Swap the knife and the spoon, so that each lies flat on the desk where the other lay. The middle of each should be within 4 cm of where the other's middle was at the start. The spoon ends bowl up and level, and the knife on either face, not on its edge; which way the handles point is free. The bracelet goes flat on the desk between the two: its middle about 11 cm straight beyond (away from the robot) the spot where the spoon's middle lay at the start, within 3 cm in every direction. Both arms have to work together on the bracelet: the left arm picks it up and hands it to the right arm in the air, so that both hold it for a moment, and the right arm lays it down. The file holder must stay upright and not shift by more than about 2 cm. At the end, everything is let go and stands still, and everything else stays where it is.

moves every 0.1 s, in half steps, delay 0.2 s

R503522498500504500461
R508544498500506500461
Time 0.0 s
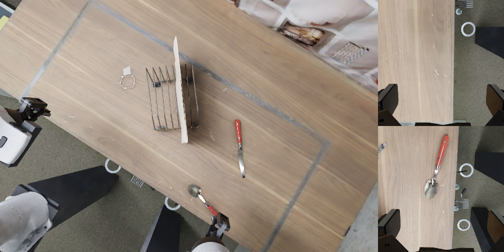C586 R514674194501600502448502415085e450591093 L409672259502600501446502416085e343591158

R519590496500512500465
R523616496498516501474
R526634494498516501483
R527632495500518500493
R529630494500518500500
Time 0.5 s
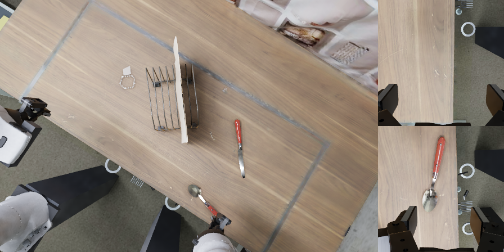C586 R516690192500600501441501419053e453588098 L409672259502600501446502416085e343591158

R528632493499518498500
R524614497499516498500
R520596498500512500500
R514558501500508500500
R512538500500506500500
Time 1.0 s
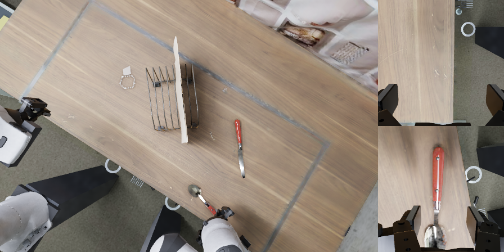C586 R522725190500600500428500430046e470582124 L409672259502600501446502416085e343591158

R505512501
R503504501
hold
hold
hold
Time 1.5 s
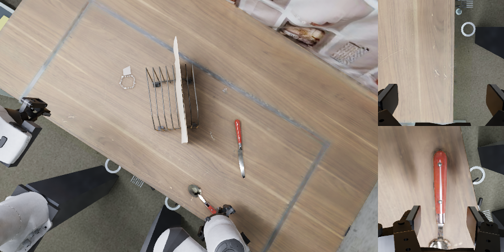C586 R524734190499600500425499433046e479584135 L409672259502600501446502416085e343591158

hold
R501522502
R500544504500498500500
R500564507
R502562511502496499500
R501544509
R499530503
R499512503500500500460
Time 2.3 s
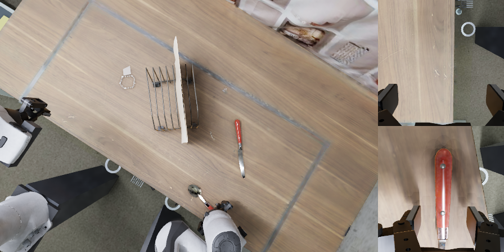C586 R524746191500600500427500432046e487588146 L409672259502600501446502416085e343591158

R501502502500500500460
R501500502500500500460
R499500498500500500467
R499500498500500500476
R500500500500500500485
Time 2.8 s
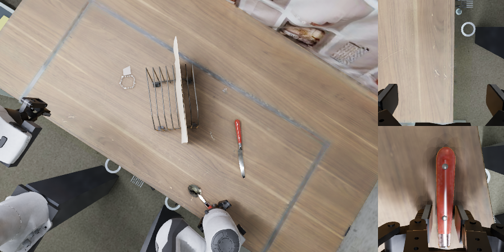C586 R525748191500600500427500432024e489589149 L409672259502600501446502416085e343591158

R500500500500500500485
R501480502500500500485
R502460503
R519440535500492500490
R535438563498488501490
R544486574498488501490
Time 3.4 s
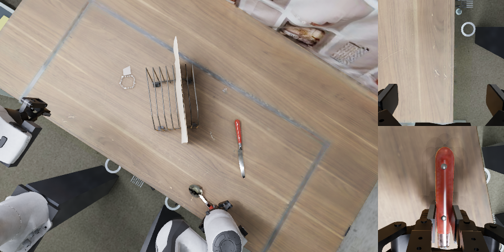C586 R526743192500600501427501431015e487588147 L409672259502600501446502416085e343591158

R538534564498488501490
R518562534498494501490
R507546516
R500520504
R498516501
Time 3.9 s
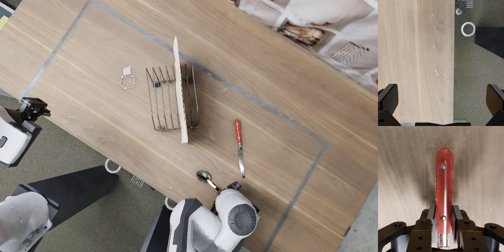C586 R534745206500600499433499425015e492592153 L409672259502600501446502416085e343591158

R499512503
R500504504
R500498504
hold
hold
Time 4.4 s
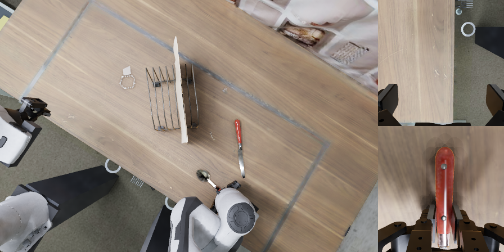C586 R534748206500600499433499426015e493593156 L409672259502600501446502416085e343591158

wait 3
R500500500500500500531
R500500500500500500531
R501478502500500500530
R501456502500500500521
R511432538500516500512
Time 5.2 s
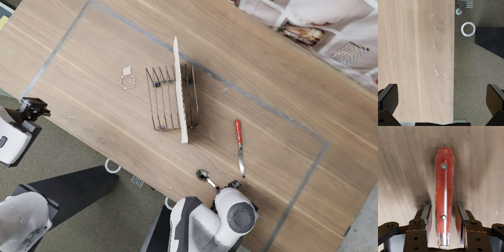C586 R534747206500600499433499425029e493593155 L409672259502600501446502416085e343591158

R520428569500532500500
R530460613500544500500
R535492626498552501500
R541516631497552499500
R544508632497552499500
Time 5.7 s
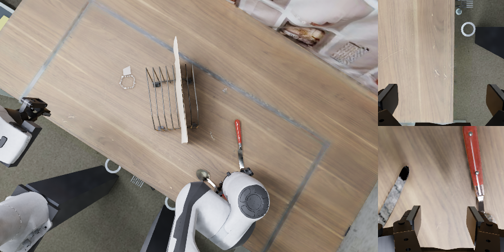C586 R538733224500600501416500446046e489591154 L409672259502600501446502416085e343591158

R536496611498546501500
R529498592498538501500
R521504559499526498500
R514504538499514498500
R505502513497506499500
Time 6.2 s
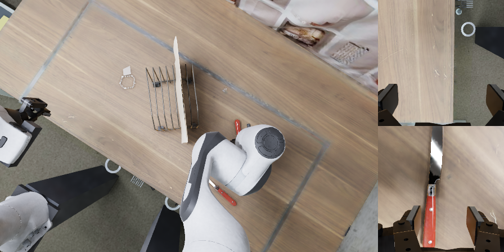C586 R547734253499600501401499485046e495603171 L409672259502600501446502416085e343591158

R507502503
R503504501
hold
hold
R504502500
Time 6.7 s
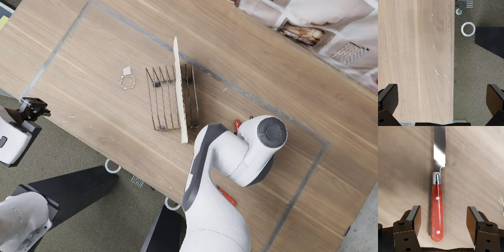C586 R547734256499600500401499489046e495605174 L409672259502600501446502416085e343591158

hold
hold
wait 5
R505520497
R509542492
R510558494
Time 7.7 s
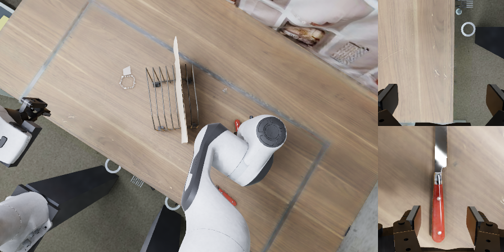C586 R548735256500600499401500489046e495606175 L409672259502600501446502416085e343591158

R508556498
R501538502
R498526501
R498510501503500501460
R499502503503500501460
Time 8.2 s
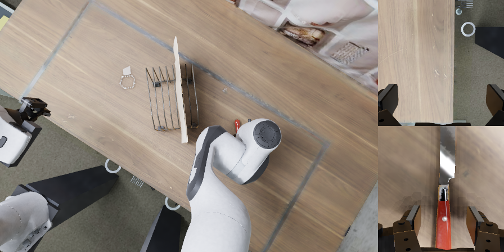C586 R550747255500600499401500489046e498612179 L409672259502600501446502416085e343591158

R498498501501500502460
R497498499501500502467
R497498499501500502477
R497498499501500502485
R499500498501500502486
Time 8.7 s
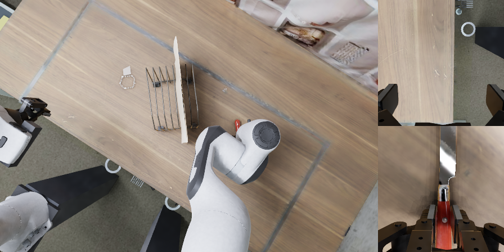C586 R550748255501600500401501489014e498612180 L409672259502600501446502416085e343591158

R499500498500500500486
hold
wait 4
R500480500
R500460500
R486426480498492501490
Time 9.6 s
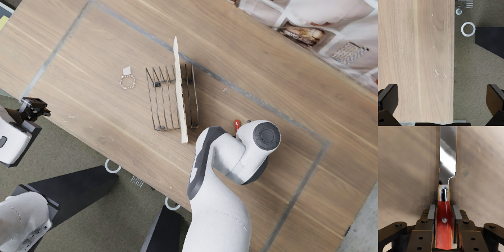C586 R550748255500600500401500489014e498611178 L409672259502600501446502416085e343591158

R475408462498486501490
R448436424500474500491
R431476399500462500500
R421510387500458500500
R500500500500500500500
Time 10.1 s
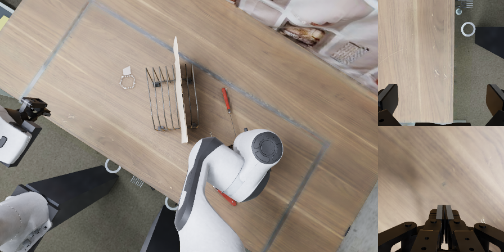C586 R542731244500600499404500474001e492599167 L409672259502600501446502416085e343591158

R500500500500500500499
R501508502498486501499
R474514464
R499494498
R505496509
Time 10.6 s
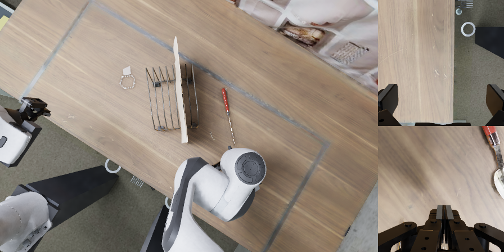C586 R535733235500600499408500462001e489594161 L409672259502600501446502416085e343591158

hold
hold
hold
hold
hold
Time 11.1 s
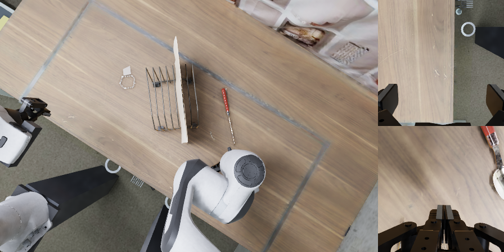C586 R536732235500600500408500462001e489594160 L409672259502600501446502416085e343591158

hold
R506498518499504503539
R512496535498506504539
R524496572498510508536
R529498595497514511527
R530504613497514511518
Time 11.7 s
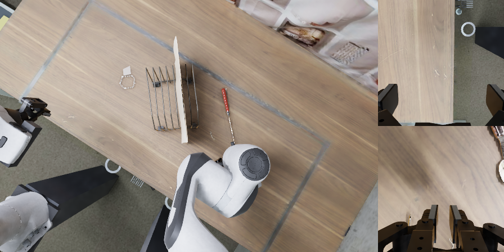C586 R537732240498600499406498465018e491597164 L409672259502600501446502416085e343591158

R526508615497514511509
R516512597496512509500
R514512578495510508500
R508508549498506504500
R503504533
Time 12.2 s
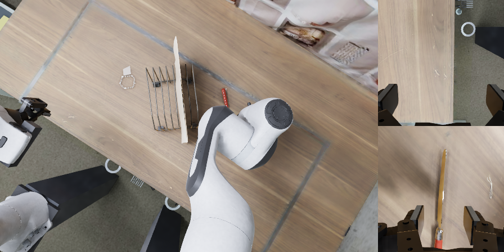C586 R543734265489599498404489476040e498610178 L409672259502600501446502416085e343591158

R500500512
R500498504
hold
hold
hold
